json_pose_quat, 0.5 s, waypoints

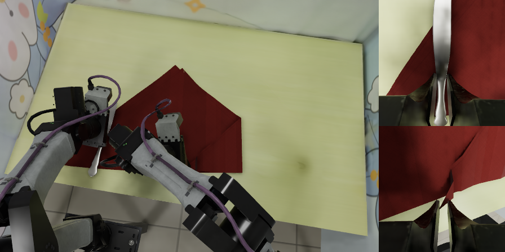R 218 31 36, 36 -41 -84, 7 -88 46, 12. L 263 285 18, 41 -2 -91, -3 -100 1, 15. Camera 88 -3 802, 30 6 -95, 18 -98 0
{"right": {"position": [0.218, 0.031, 0.036], "rotation": [0.228, 0.956, 0.076, 0.170], "gripper": 0.012}, "left": {"position": [0.263, 0.285, 0.018], "rotation": [0.006, 0.978, -0.012, 0.209], "gripper": 0.015}}

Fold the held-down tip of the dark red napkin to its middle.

{"right": {"position": [0.235, 0.010, 0.054], "rotation": [0.055, 0.980, 0.053, 0.182], "gripper": 0.011}, "left": {"position": [0.261, 0.284, 0.017], "rotation": [0.009, 0.979, -0.013, 0.204], "gripper": 0.000}}
